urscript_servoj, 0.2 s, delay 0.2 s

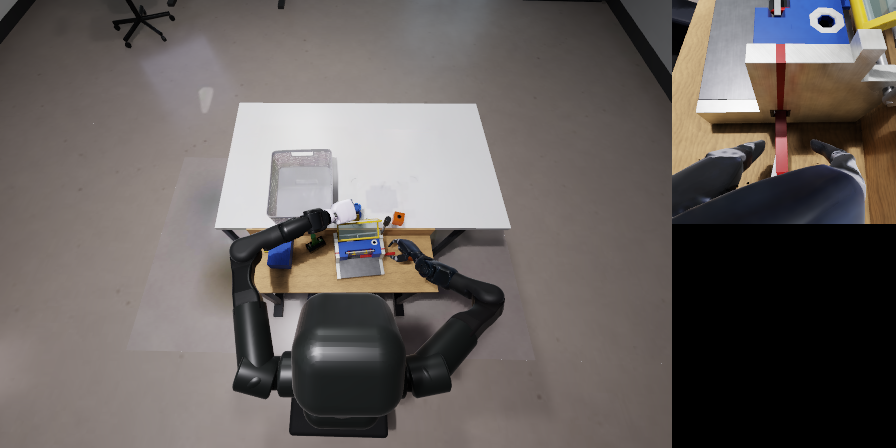R joints -49 -56 87 2 29 11 -17, 432 -235 -16, -3 64 -77, 100 7 3, 41, tips -17 92 167, -19 150 180, -22 93 113, -40 97 114, -58 100 109. L joints -81 29 -74 12 35 -11 -23, 516 -24 162, 36 12 -93, 28 -96 -1, 0, tips -11 118 153, -11 146 160, 3 107 105, 22 112 108, 41 115 108. Camera 80 18 1116, 40 -1 -92, 0 -100 1
servoj([-0.8492, -0.9789, 1.5134, 0.0389, 0.4989, 0.1936, -0.2952]) # right
rq_move(119) # right
set_thumb([-0.017, 0.092, 0.167]) # right
set_index([-0.019, 0.150, 0.180]) # right
set_middle([-0.022, 0.093, 0.113]) # right
set_ring([-0.040, 0.097, 0.114]) # right
set_little([-0.058, 0.100, 0.109]) # right
servoj([-1.4155, 0.5024, -1.2909, 0.2087, 0.6032, -0.1851, -0.3938]) # left
rq_move(255) # left
set_thumb([-0.011, 0.118, 0.153]) # left
set_index([-0.011, 0.146, 0.160]) # left
set_middle([0.003, 0.107, 0.105]) # left
set_ring([0.022, 0.112, 0.108]) # left
set_little([0.041, 0.115, 0.108]) # left

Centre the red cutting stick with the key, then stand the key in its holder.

servoj([-0.7643, -1.0520, 1.5000, 0.1498, 0.5300, 0.0361, -0.2925]) # right
rq_move(98) # right
set_index([-0.019, 0.149, 0.180]) # right
set_thumb([-0.011, 0.117, 0.153]) # left
set_index([-0.011, 0.145, 0.160]) # left
